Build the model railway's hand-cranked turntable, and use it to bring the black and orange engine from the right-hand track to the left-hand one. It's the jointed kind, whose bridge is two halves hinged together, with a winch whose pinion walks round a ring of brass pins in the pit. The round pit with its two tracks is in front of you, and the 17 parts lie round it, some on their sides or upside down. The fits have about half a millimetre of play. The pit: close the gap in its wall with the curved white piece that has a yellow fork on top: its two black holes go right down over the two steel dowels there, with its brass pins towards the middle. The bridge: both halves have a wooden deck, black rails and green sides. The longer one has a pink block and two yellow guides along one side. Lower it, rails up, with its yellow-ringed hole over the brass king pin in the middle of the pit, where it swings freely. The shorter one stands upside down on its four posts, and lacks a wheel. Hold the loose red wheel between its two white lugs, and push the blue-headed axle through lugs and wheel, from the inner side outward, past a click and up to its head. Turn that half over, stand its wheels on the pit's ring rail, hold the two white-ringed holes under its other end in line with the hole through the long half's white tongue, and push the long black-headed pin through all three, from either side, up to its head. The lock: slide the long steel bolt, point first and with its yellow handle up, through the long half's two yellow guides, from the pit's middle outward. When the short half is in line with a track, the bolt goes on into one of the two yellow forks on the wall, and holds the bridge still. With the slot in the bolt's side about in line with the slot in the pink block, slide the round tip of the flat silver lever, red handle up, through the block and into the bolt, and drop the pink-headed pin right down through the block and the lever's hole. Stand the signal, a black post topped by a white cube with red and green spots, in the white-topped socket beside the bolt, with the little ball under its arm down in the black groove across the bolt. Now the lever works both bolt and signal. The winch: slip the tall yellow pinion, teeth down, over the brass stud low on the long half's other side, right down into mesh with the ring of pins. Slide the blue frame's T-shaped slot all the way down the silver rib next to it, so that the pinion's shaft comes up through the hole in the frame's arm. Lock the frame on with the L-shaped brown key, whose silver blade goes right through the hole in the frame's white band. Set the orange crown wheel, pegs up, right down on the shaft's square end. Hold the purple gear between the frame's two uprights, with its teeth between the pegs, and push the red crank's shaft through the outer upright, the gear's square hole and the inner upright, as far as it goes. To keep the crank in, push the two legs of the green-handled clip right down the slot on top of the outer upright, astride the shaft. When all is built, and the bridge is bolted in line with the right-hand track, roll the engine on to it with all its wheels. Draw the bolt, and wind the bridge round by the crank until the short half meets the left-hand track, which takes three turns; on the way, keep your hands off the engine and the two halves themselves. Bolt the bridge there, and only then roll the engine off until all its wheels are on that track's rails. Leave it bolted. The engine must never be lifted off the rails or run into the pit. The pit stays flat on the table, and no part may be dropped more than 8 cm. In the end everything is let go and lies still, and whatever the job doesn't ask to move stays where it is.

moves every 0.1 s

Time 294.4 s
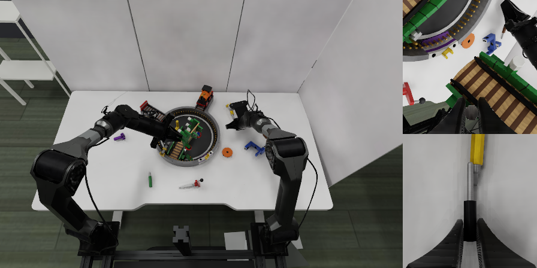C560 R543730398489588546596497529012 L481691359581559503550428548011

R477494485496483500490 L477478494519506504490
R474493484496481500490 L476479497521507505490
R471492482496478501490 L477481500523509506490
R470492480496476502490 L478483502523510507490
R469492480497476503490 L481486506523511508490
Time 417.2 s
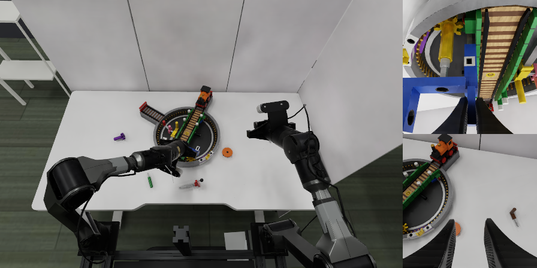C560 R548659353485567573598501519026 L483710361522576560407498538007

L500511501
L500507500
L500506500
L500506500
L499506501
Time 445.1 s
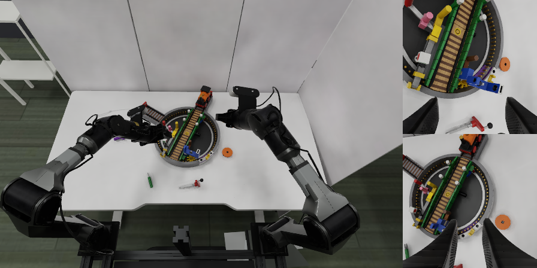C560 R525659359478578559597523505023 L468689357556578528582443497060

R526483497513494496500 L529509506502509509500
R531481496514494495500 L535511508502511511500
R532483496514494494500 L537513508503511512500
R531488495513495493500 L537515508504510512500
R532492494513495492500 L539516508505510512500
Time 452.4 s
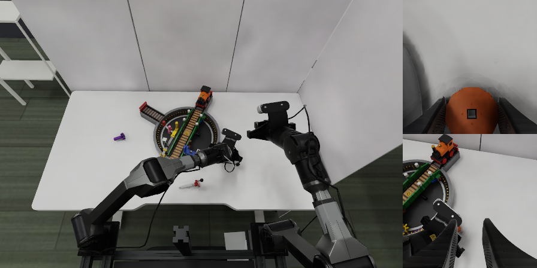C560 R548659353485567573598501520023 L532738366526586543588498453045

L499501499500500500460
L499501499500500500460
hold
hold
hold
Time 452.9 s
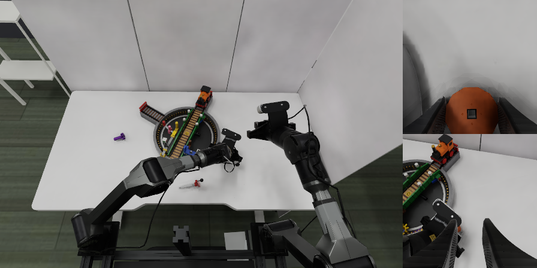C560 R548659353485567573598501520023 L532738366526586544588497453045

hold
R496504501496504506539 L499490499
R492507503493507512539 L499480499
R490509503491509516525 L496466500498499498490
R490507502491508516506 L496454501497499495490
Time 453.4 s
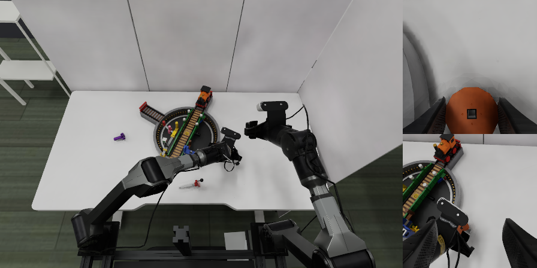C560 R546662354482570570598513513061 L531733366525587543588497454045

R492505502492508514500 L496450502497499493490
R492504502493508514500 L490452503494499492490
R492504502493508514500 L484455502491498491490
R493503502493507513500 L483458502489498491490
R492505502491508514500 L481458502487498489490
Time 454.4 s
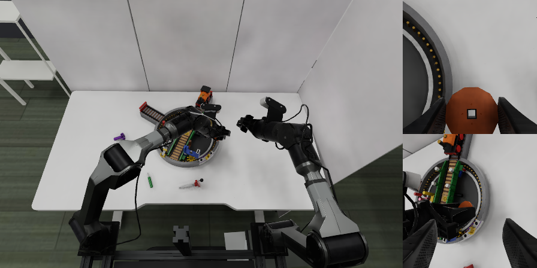C560 R539669357469575559586549483062 L518705368547586519585461465045

R488507503487511518500 L482469501484501481490
R488507502487511518500 L483473502485501480490
R488506502487511518500 L485476502486501480490
R489506502487512518500 L487481502486501479490
R489507502486512517500 L487483503486500479490
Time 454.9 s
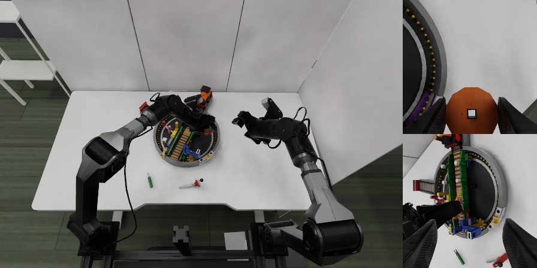C560 R534673359460576552567563460062 L510698371567574503573435480045

R488508502485511517500 L487489505486499479490
R488508501485511517500 L487494506487498479490
R488508501485511517500 L489503506488497482490
R489507501485511517500 L491511505488497485490
R489509501484511516500 L495515503490498490490
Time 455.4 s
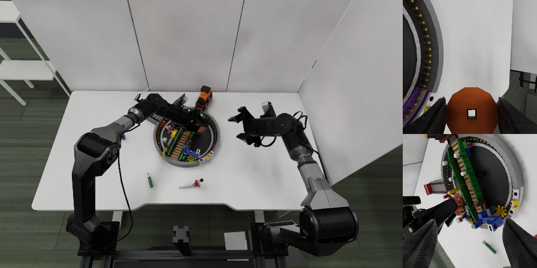C560 R530676361451574545543566439062 L503700375582557496557418499045

R489509500483511516500 L499516501492500493490
R488510500482511516500 L501508499496501495490
R489510500482511516500 L503501498498502496490
R489509500482511516500 L503497498500502497490
R489509500483511516500 L503495499
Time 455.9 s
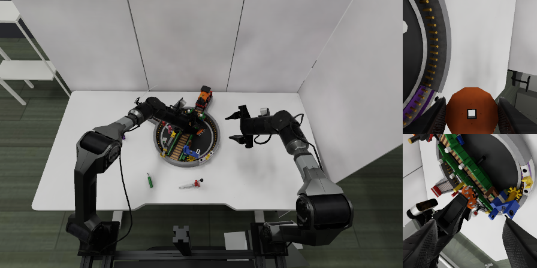C560 R526680363442572538518557420062 L503704375583555494555417504045

R489509499482510515500 L503495499
R489510500482510515500 L503495499
R489509500482510515500 L502496500
R489509500482511515500 L502497501
R489508499481511515500 L501497501
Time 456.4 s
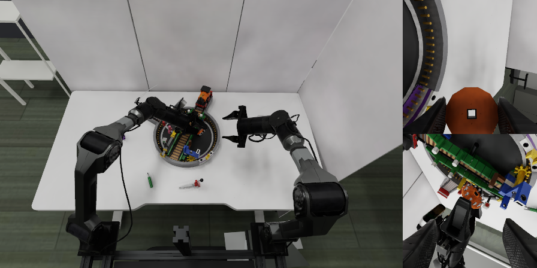C560 R523685365435568533494539408062 L503703375584553493554416503045

R489508499481510515500 L500498501
R489508500481510515500
R489508500481510515500
R489508500480510515500
R489507500480510515500
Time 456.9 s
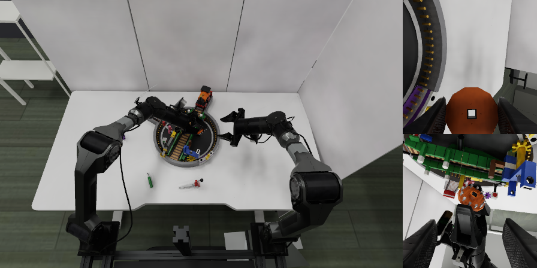C560 R519689367428563529473513405062 L503703375584553493553415503045

R489507500480510515500
R490507500480510515500
R490507501480510515500
R490506501480510515500
R489506501481509514500
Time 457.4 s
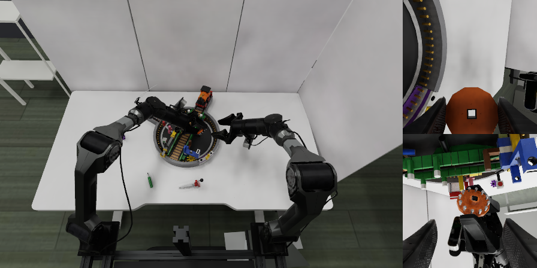C560 R516693370422556527458484411062 L503703375584553493553415503045

R489505500483508513500
R490504499486506511500
R490502498490503508500
R490502498494501506500
R489501497496499504500
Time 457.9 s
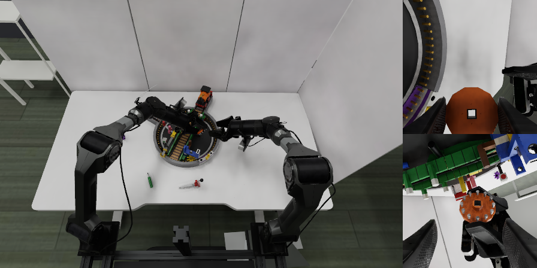C560 R514696371419552526453468418062 L503703375584553493553415503045

R488501498498499504500
R490500498498499503500
R493498499
R496498498
R497497498
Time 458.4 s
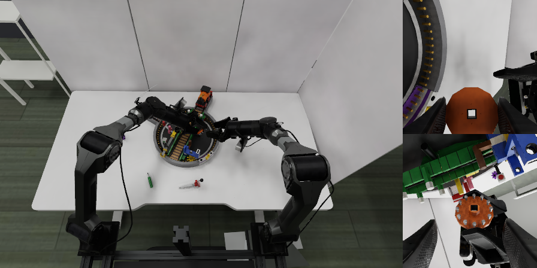C560 R511697371418551525453465419062 L503703375584553493553415503045

R497496499
R497496498
R498497499
R498497499
R498497499
R499498498
R499498499
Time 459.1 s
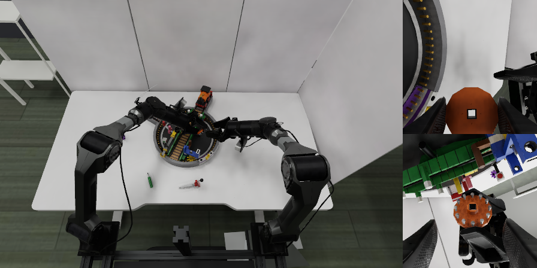C560 R511697371417551525454465419062 L503703375584553493553415503045

hold
hold
hold
hold
R494503502
R487507503
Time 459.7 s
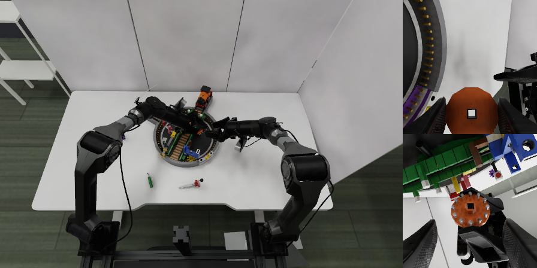C560 R510697371417550524455464418062 L503703375584553493553415503045

R489507503
R490509505502500499500
R491509507
R490509507
R494507506
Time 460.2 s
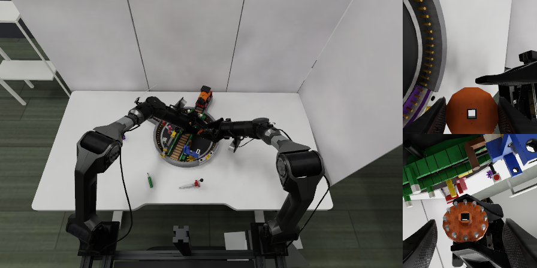C560 R505699371416549523456463418062 L503703375584553493553415503045

R495506505
R495506505
R494507506
R494507506
R497505505
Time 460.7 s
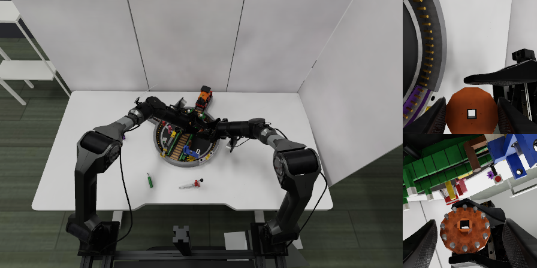C560 R502701372416549523456463418062 L503703375584553493553415503045

R498505504502500498500
R498505504
R499504504
R500504503
R501503503
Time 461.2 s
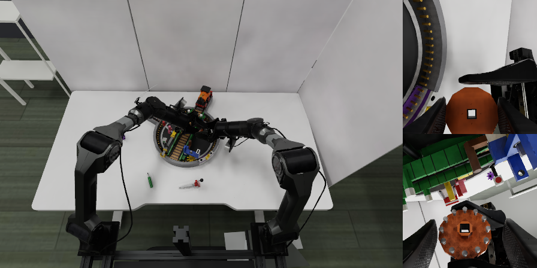C560 R501701373416549523457464417062 L503703375584553493553415503045

R501503503
R501503503
R502503503
R502502503
R501501502
hold
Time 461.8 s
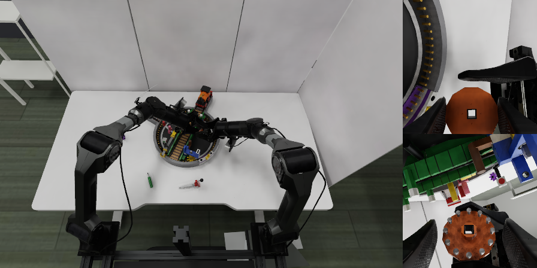C560 R501702373417550524456466417062 L503703375584553493553415503045

hold
hold
hold
R500500500500500500460
R500500500500500500460
R500500500500500500460
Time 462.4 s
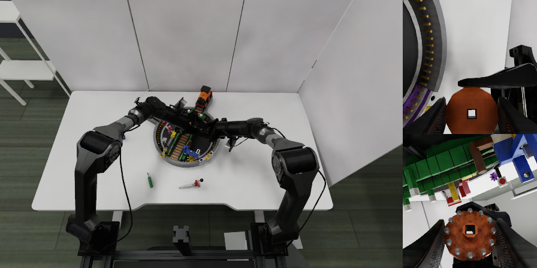C560 R501702374417550524455466417045 L503703375584553493553415503045

R500500499500500500460
R500500499500500500460
R500500500500500500460
hold
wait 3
L500500500500500500514
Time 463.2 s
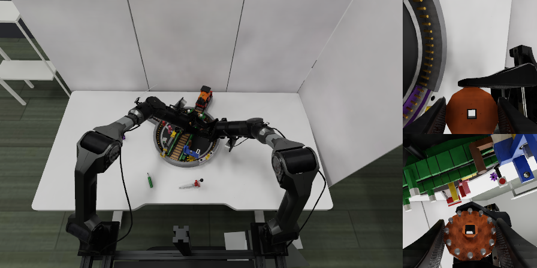C560 R501702374417550524455466417045 L503703375584553493553415503046

L500500500500500500514
L500500500500500500512
hold
hold
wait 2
L490494501
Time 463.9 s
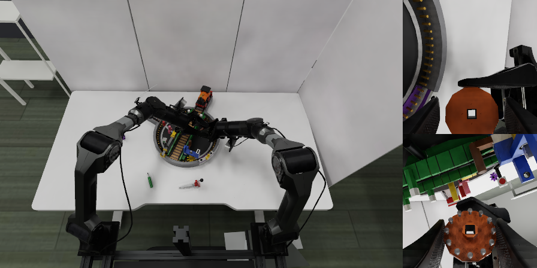C560 R501702374417550524455466417045 L503703375585553493553415503058

L480487502
L483488500
L489495499
L495503496
L499506494
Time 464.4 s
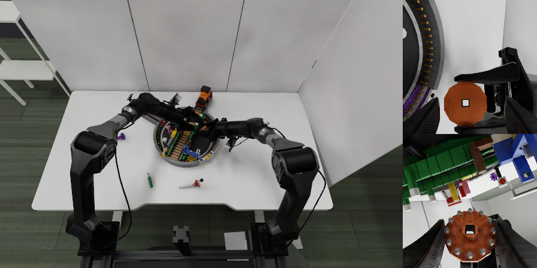C560 R501702374417550524455466417045 L499698377585552495552415502058

L499505495
L499505495
L499504496
L500503497
hold
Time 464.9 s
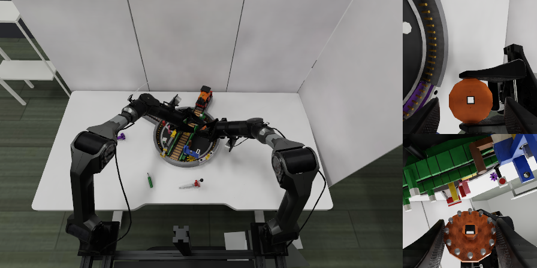C560 R501702374417550524455466417045 L498700376585553493553415503058

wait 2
R501501498505497495490 L491495497503500504500
R502501496509494489490 L481490495506499507500
R502501495513492486490 L470484494510499510500
R503498496514491485490 L462481496512498512500
R503496498513492488490 L464484500512497512500
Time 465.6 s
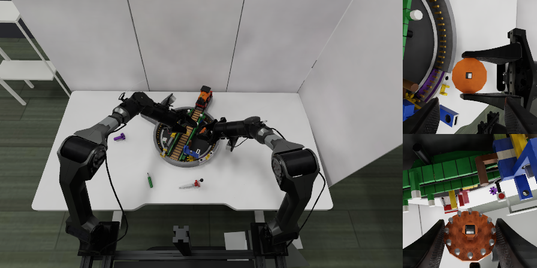C560 R501704372423559523459480411045 L490694371578562496562422494058

R504496498513493488490 L462485500513496512500
R504496498514493487490 L461485500513496513500
R504496499513493488490 L465487500512496511500
R504496499513493488490 L463485500513496511500
R505496499514492488490 L461485499514495512500
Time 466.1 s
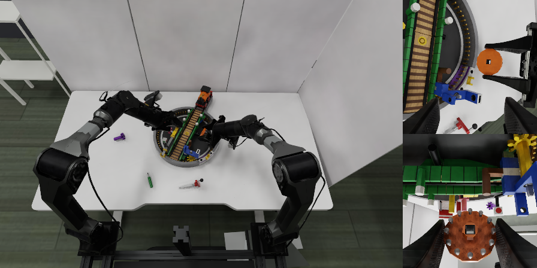C560 R502704371430567525466500406045 L476688367568573508573434483058

R504495500513493489490 L465486500513496511500
R505495500514493488490 L463485501514495511500
R505496500514493488490 L461484500515495512500
R505496500513493489490 L465485501514495511500
R505497500513493488490 L464484501514494511500
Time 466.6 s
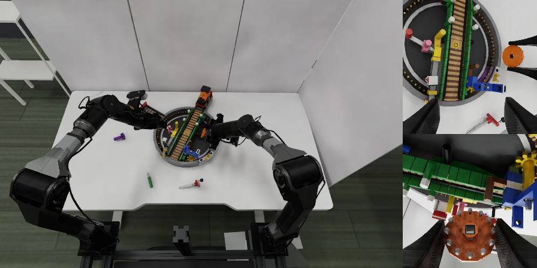C560 R503703370438573528477518404045 L462681364555580524583451475058

R506497500514492487490 L462483500515494511500
R506497500513493489490 L465485500513494510500
R506498500513492488490 L464483500514494510500
R506499499513492488490 L462482499515494511500
R506499499512493488490 L466484500514495510500
